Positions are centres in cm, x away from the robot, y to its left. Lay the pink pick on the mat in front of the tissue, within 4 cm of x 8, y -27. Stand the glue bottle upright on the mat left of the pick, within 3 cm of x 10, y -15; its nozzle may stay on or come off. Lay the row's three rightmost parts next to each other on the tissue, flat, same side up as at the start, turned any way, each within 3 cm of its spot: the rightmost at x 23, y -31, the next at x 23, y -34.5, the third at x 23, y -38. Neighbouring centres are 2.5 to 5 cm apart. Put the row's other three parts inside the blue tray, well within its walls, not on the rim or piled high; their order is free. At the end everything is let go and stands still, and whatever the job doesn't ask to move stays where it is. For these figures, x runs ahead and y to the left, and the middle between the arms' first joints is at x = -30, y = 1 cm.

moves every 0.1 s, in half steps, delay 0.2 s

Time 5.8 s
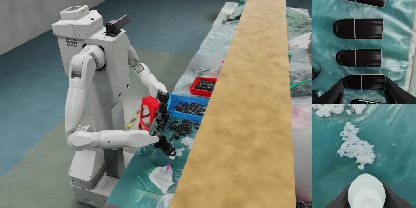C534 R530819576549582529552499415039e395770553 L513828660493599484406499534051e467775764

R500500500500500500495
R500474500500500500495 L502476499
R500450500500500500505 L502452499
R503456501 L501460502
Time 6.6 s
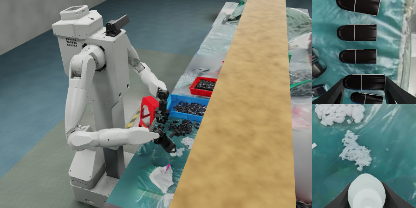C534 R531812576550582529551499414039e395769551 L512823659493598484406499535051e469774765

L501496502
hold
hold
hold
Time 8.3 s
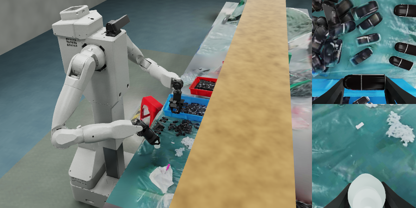C534 R503811593550581530552500415039e371766554 L540807670493599484404498529051e483766767

R488534507e492492495 L567492544
R498518501502500499534 L560500542499496498500
R506500487499502498534 L555506540e519474518
R504498492499502498524 L554514542e521472518
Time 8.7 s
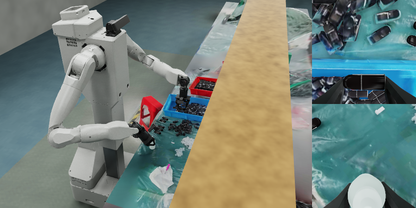C534 R498818597549581532552502415048e366766555 L553806679495599485404499526051e488761771

R501500497500500500506 L558514549502498499500
Re507490483 L564514549501494497500
R503500497e508488480 L554520544
R490478484 L545532541
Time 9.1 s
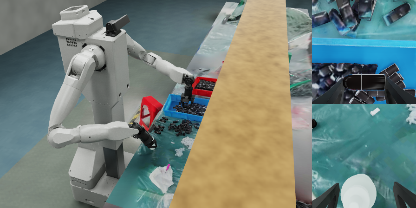C534 R499818597549581531552501415071e366764553 L565809688495599485403499524051e490757773

R478458480 L543538542500498500500e508488505
R468446475496496501495 L537544538e508490504
R459450481494490506495 L534542536
R468454471493488509490e506424423 L526536525
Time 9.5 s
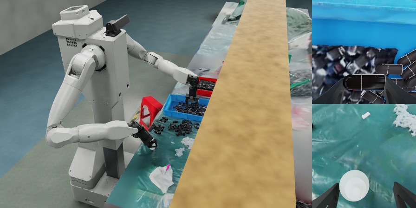C534 R497809591550582529553498415068e365758547 L572817696495599485403498523051e491757773

R482450457490488508491e518416415 L514530510
R507468442488486509490e539426420 L504516499500500500514
R532478435488484507492 L500506494497502499514
R552496439488484507490 L501502496497502499510
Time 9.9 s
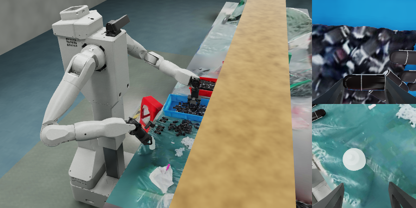C534 R492803586542586530559499420056e367749537 L575822699495599486403498522055e492756773

R560512442488484507490e578480463
R566518446486482509490e587486469
R573520442484480510491e596488472
R583522434483478511490e608490474 L494478494
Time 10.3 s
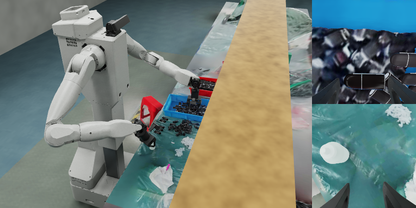C534 R499805579535589529567497426040e376744530 L575822699495599485403499523064e492756773

R589524428479474512492e617490477 L484454491
R593526422478468514500e626488478 L465448481
R596526419474464518500e636486483 L453454483502502499500
R596526412470458522500e645482484 L439470479501504502500
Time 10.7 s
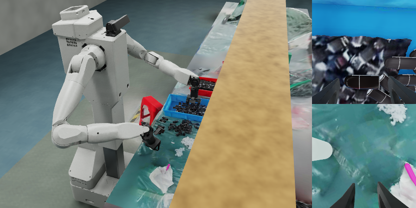C534 R507809571528593525575496434029e388743527 L572814696497599484403501524064e491755775

R598524405466454525500e653478487 L431480474501506504500
R589520406463448526500e653474489 L432488476501506502505
R583518406460444529500e650470492 L432488471501506502505e490488520
R569512415456442531500e645468495 L433490473501506502500e492488520
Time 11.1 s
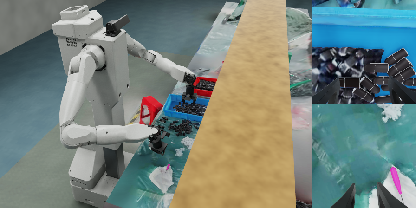C534 R513813566519596521583496444029e399742526 L561809691496599484404500527066e489754778

R559508423454440532500e637468497 L436488476502506499500
R548500438461452527500e610470499 L442484474499506498500
R537494450471464519500e585476499 L437490472
R530488466481478511500e557480499 L431498474501506502505
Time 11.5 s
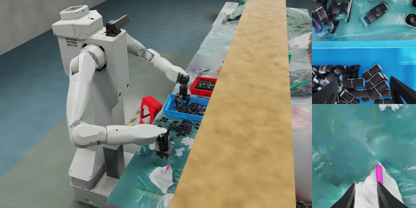C534 R519816558503600507594500466029e413740526 L547806684495599484405500531068e487753781

R524486483492492503500e529488498 L428502473501508502505
R511492496 L432502471500508500500
L435502473502508499500
R492508503 L434508471501508502500
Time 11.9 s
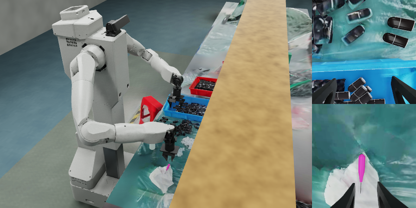C534 R525813555502600501596498473029e420738526 L536806680494599485406500535072e485754782

R492506503 L436512470501508502500
R494504502 L457510481
L464514483500506500500
L469518486500506500500
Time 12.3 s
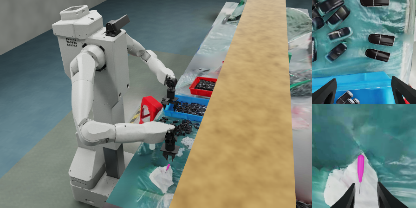C534 R524814555501600501596500473029e420738526 L525808675493599486408499540072e483756781

L467520484500508500500
L473516489
L481514490498506501500e485516493
L487514494500508500500e487514492
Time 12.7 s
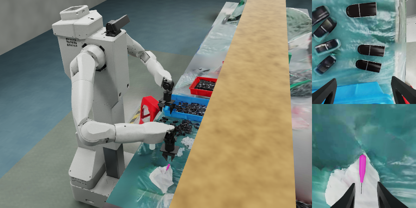C534 R523814555500600501596500472029e420738526 L519812673492599486410499543072e482757780

L485516495501508502500
L482516496501508502500
L488514496501508502500
L490514497501506502500
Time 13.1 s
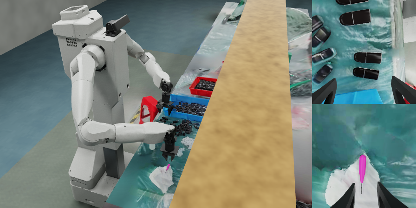C534 R523814555501600501596500472029e420738526 L517814671492599486413500549072e480759779

L490514497500506500500
L493510498
L496506499
hold
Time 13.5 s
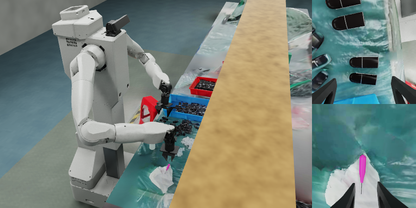C534 R523814555501600501596500473029e420738526 L516816671491599486414500551072e480760778

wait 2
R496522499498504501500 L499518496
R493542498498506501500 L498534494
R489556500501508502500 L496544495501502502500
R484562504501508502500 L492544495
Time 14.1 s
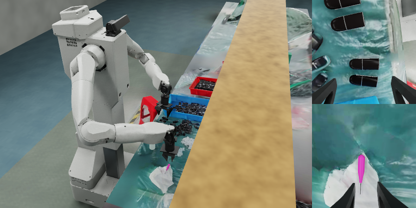C534 R523818553501600500595499470029e419740527 L516820670492599486414500552072e479761778

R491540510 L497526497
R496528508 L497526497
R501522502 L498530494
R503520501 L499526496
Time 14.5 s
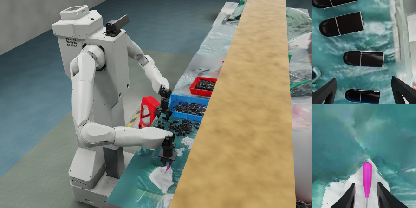C534 R520826554500600500594500467029e418743528 L516826670491599487415500552072e477763776

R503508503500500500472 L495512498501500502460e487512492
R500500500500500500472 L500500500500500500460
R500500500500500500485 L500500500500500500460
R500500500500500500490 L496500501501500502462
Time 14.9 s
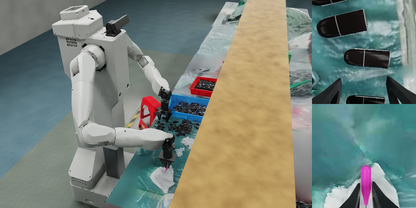C534 R521827553500600500594500467011e418743529 L517828669493599487415501552038e477764775

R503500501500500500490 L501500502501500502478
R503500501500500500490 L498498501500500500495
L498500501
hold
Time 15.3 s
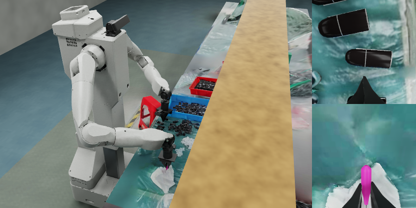C534 R521827553500600500594500467011e418743529 L516828669492599487415500552000e476765775

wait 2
R500488500 L497484497500504500540
R500476500 L494470494501506502540
R498468501 L488462483501508502540
R501464502 L486462473499510498540
R502474495 L485474469497508499532
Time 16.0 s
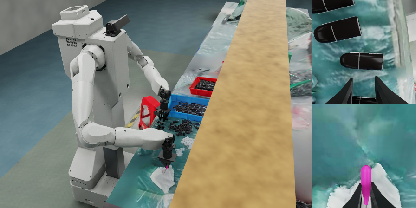C534 R520826555499600501594501467011e418743529 L513825668489599488417498555042e477765774

R502486495 L479488471498508501517
R500496500 L487506481
L494520494
L499532496
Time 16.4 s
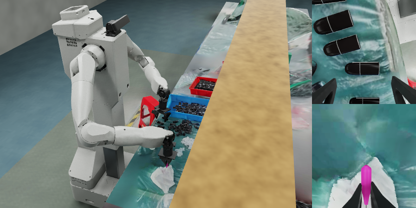C534 R521823554500600501594501467011e418742528 L510822664489599488420498559072e478765772

L501538497
L497530497
L494512496500500500460
L501502497500500500460
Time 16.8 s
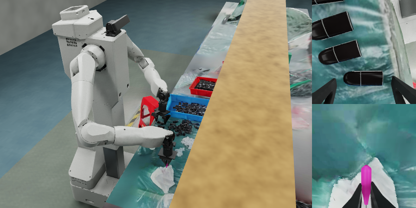C534 R521823554500600501594501467011e418741528 L510828663489599488419498559066e477767771

L502500499500500500460
L502500499500500500460
L502500499500500500460
L502500499500500500460
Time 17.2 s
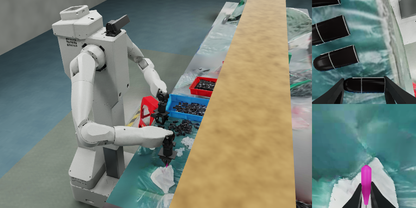C534 R520823554500600501594501467011e418741528 L510828663489599488419499559051e477767770

L502490499
L500482500
L500480500
L502478499
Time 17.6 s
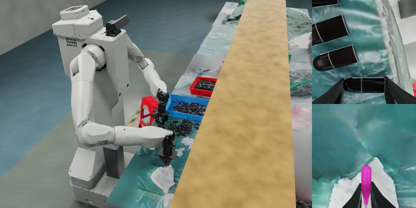C534 R520823554500600501594501467011e418741528 L509827663489599488420498560051e477767770

L504480501
L503482501
L502482499
L500484500
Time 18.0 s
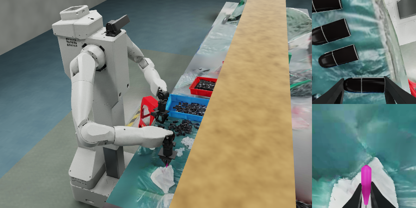C534 R520823554500600501594501467011e418741528 L510824663489599488420498560051e478767771

L502490499
L503496501
L500498500
hold
